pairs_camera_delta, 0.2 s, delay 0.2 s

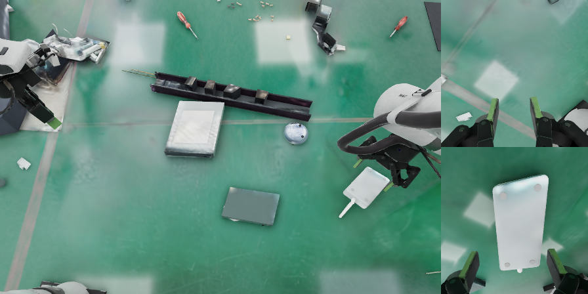R 421 86 811, -20 65 74, 68 63 -38, 90. L -422 -71 718, 21 52 83, 69 52 -51, 46. Camera 851, 0 -43 -90

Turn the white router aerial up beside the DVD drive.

R: position x=+1 y=+5 z=-8 rotation rx=-0.4 ry=+0.2 rz=+0.3 grip=+1 | L: grip=-1
